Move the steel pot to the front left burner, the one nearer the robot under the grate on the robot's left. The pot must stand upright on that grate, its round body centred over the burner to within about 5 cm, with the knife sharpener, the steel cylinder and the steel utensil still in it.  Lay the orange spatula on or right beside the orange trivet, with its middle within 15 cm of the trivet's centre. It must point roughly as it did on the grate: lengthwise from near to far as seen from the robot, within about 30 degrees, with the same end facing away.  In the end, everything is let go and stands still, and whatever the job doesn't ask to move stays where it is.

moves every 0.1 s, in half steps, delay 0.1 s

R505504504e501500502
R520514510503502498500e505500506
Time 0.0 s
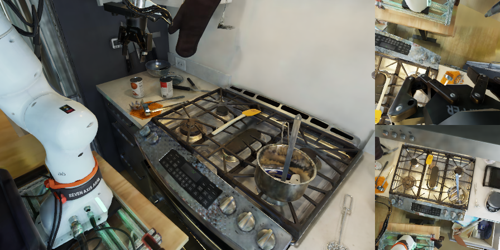C536 R444572448477596482416490554089e415488351

R543528520506506495500e509500515
R573546532511510491500e516500523
R602566537514512489500e524502532
R629582540517514487500e532502538
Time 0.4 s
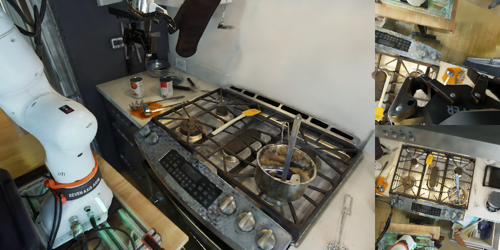C536 R450575451479597486418490556089e416488353

R648594538519514483500e539504544
R664600533520516480500e544506544
R675604524523516477500e550508545
R682606514523516474500e554512544
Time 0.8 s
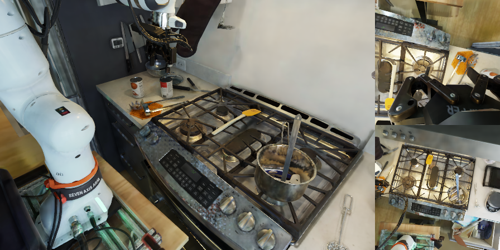C536 R472588458486599498423491563089e422488359

R687606500522516473500e559514543
R684604487521514471500e562516541
R677598475520514470500e565518536
R669592463520512470500e566520530
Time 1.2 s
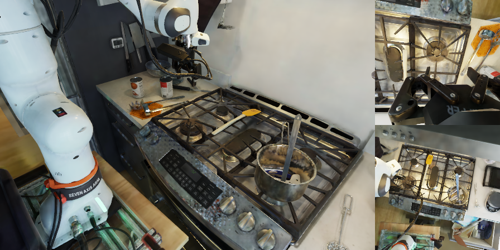C536 R500604458500599511429492570089e431490366

R657584455517510469500e567522524
R642576449517510469500e566522517
R624566448516508472500e561522514
R604558448513506475500e556522510
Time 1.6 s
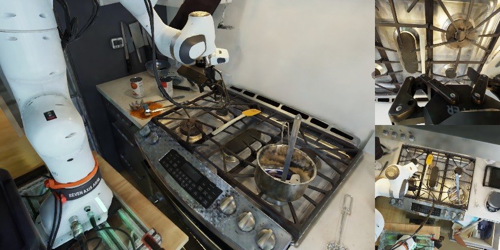C536 R525617451517597519434496575089e441494370

R585548453510504477500e549520505
R568536458510502480500e540516502
R552526465508502484500e531512501
R532516476504500489500e519508498
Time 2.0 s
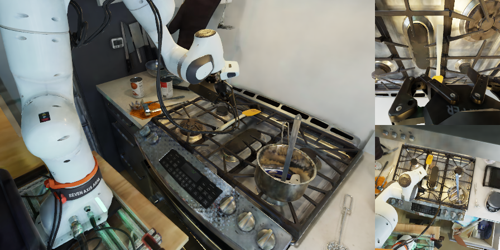C536 R538625444528593524437498578089e448497371

R516506485502498493500e509504498
R507498492501496494500
R502496496
R502496496
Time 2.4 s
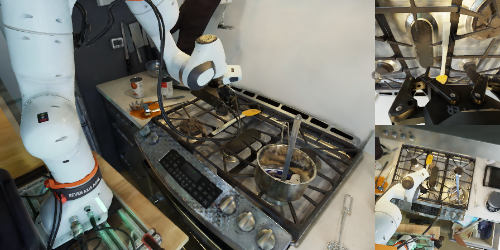C536 R541626442530592525438499578089e451498372

R501498494
R501498494
R501498494
R501498494
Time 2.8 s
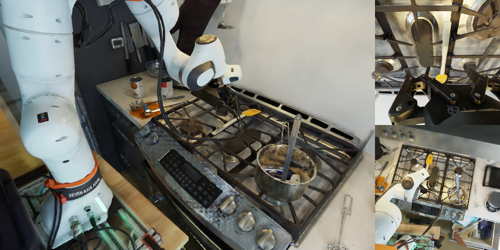C536 R541626442531592526437499578089e451498372

R501498494
R499496496
R499496498
R499496498
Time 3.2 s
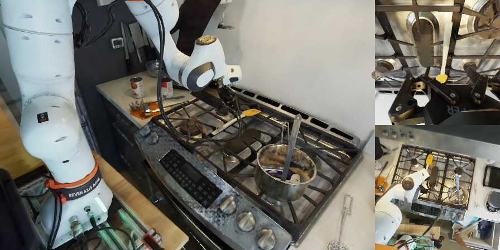C536 R541626441531591526437500577089e451498371

R499496498
R499496498
R506524505500500500460
R513554510500500500460
R521576514500500500460
R523578517500500500467
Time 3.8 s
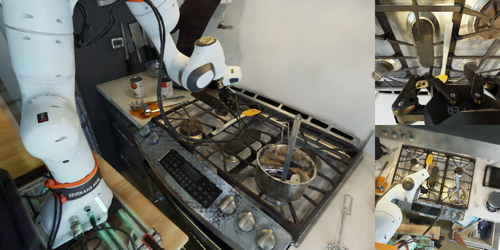C536 R542628441531591526437500577070e452499372

R527578522500500500478
R529568528500500500488
R530560530
R528552529
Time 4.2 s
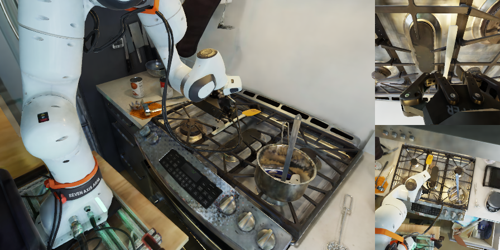C536 R543637441531592526437500577043e458503375

R526546528
R524540524
R523536523
R521536521
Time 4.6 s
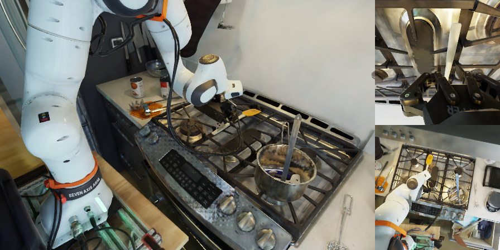C536 R545642443531592526436500577043e461506378

R520534520
R519536521
R517530519
R516524518
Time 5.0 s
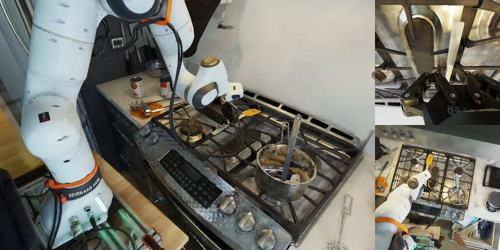C536 R546645443531591526436500577043e463508379

R513520517
R512516516
R512516516
R512516516500500500460
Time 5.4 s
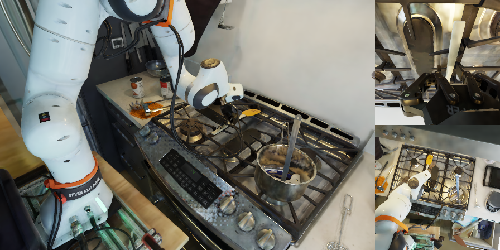C536 R546646444531591526436500577043e464509380

R511514514500500500460
R507512510500500500461
R504508505500502500472
R501502502501502502482
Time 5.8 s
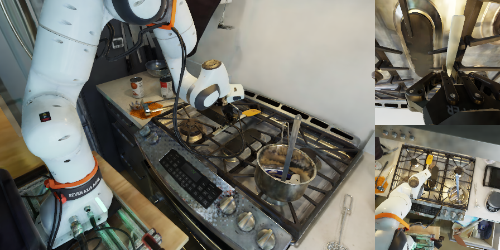C536 R547647446531591526436500577017e465511381

R499500498501502502485
R498500497501502502485
R496502498501500502485
R496502498
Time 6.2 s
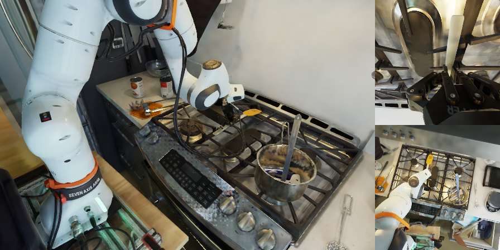C536 R548648446532591526436500577016e465511381

R496502498
R496500498
R496500498
R496502498
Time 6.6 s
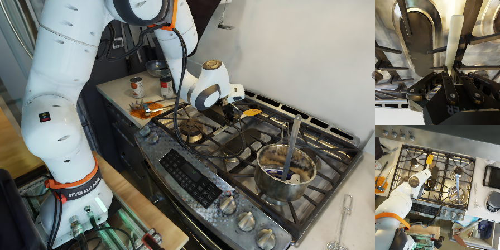C536 R548648446531591526436500577016e466511381

R496502498
R496502498
R496502498
R496500498
R496500498
R496500498
R496500498
R496502498
R496500498
R496500498
R496500498
R496500498
R485458507
R474414515
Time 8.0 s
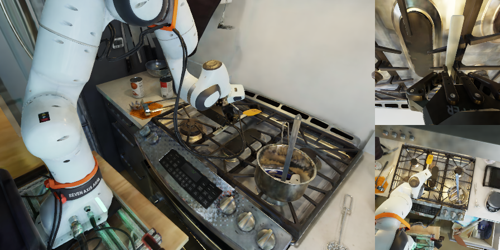C536 R548648446531591527436499577016e465511381

R454404533499502498490
R441402545
R429412552500508500490
R423438554502510499490
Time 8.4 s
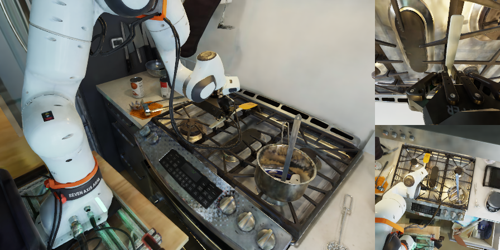C536 R541640451531591527435500576016e459506381

R425458550502512499490
R428472551502512499490
R452476537502510499490
R456474541503510498490
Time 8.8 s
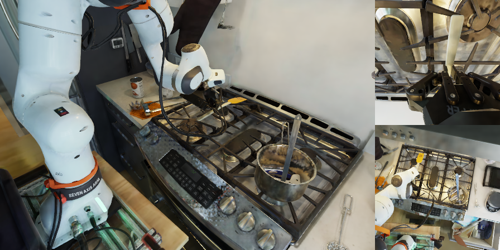C536 R528637460531591526436500577016e449503385

R456472544505510496490
R446472554504510495490
R458472547505510496490
R455474553506510495490
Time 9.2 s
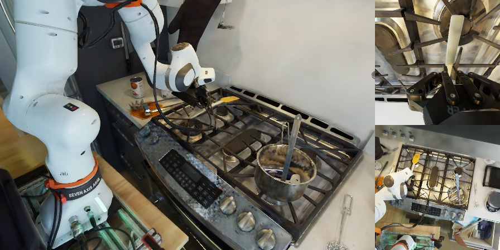C536 R520637465532591525438501578016e443503390

R453476554506510495490
R448478560506510495490
R462480552505508496490
R460482556505508496490
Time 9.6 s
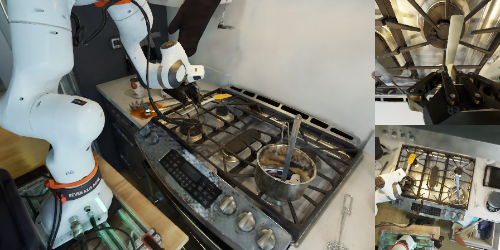C536 R510637472534591525439501579015e436503393

R460484559505510496490
R453484567504510495490
R465484560504508495490
R463486566504508495490
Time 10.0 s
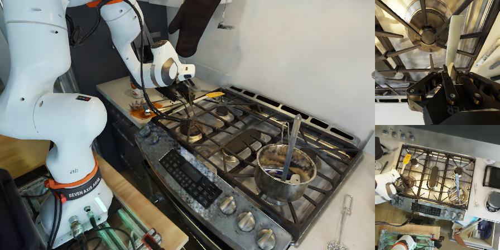C536 R501637478534590526440500580015e430504396

R465484572504510495490
R459484582504510495490
R471482570504510495490
R467484576504510495490
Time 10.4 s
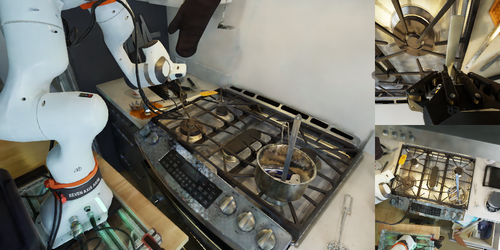C536 R492638485535590526441500581015e423505399

R465486580504510495490
R457486589505510494490
R470484576504510495490
R467486581504510495490
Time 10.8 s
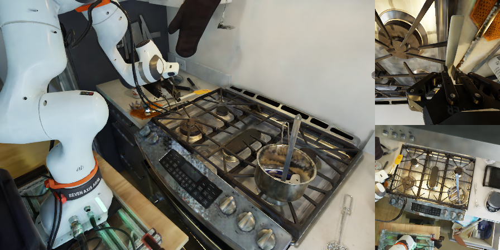C536 R484640492536590525442500582015e418508403

R465488585505510494490
R460486592505512494490
R468486583505510494490
R470486579506510495490
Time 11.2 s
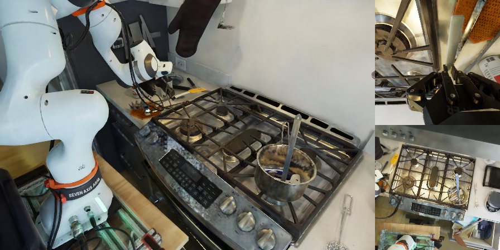C536 R477641499538589525444501583015e413511406

R478484573506510495490
R481482567505510496490
R483482563505510496490
R485480559505508496490
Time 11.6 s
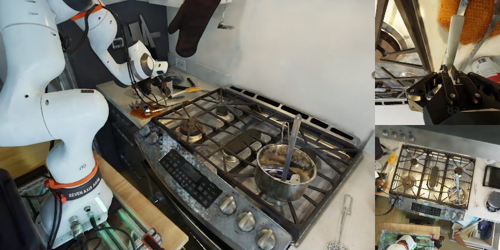C536 R472643505539589525445501583015e409515409

R486480554505508496490
R488480550505508496490
R487478548506508498490
R487478548506508498490
